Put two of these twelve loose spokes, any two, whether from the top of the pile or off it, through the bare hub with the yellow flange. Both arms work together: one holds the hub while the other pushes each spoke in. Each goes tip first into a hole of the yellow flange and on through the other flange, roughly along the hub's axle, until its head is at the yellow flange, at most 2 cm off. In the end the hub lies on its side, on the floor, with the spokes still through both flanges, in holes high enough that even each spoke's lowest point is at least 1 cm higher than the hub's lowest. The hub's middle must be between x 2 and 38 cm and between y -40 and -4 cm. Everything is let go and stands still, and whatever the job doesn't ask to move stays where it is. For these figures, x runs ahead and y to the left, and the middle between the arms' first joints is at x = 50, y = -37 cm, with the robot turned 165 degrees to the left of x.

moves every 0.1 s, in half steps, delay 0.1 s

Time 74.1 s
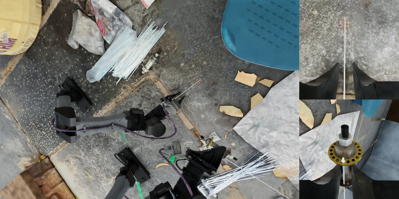C615 R508642183538551577523414545017 L467686215565546560567500426017

L499502498500500500490
hold
L496472501498502501500
L495442504
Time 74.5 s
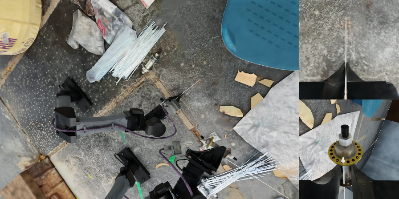C615 R508642183538551577523414545017 L467686215565546560568500426001

L495418504498504499499
L494394500491514490499
L492372500485520481499
L484364502477530477499
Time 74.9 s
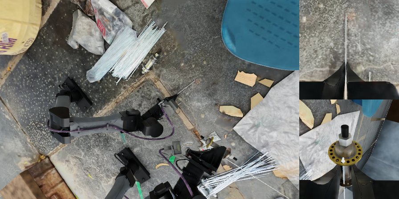C615 R508642183538551577523414545017 L461684214563552557565503424002

L478366504474536474499
L472382497472544474499
L471392491473548476499
R479504522500492500490 L477400486475546478499
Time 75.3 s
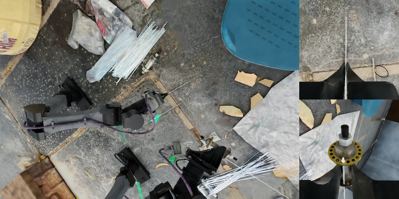C615 R508642183538551577523414545017 L452673217573556540554489416002

R458508545500486500490 L487400483477542475499
R442512562500480500490 L491402482480540474499
R445506557500480500490 L500414485487530477499
R444504559500480500490 L497412488487530477499
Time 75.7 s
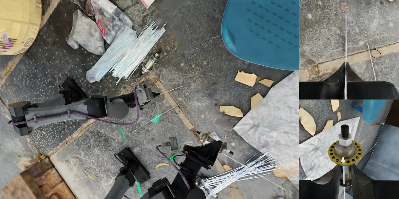C615 R503644187534551579521414547017 L446667216579558520539476411002

R442502562502480499490 L491410490485532477499
R430506571502476499490 L482404495485532475499
R425508573500476500490 L478400494483536476499
R424510569500478500490 L472402489483538476499
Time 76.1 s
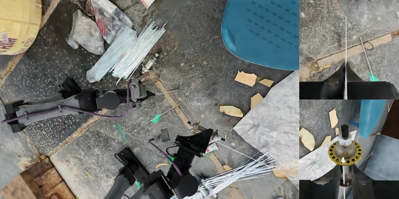C615 R495645196526551582516414549017 L442663216583556505528466410002

R432508560500480500490 L474408489485538475499
R426508549500486500490 L467404486483542476499
R420508543500490500490 L458400485479546475499
R439504527500494500490 L473408485487536475499
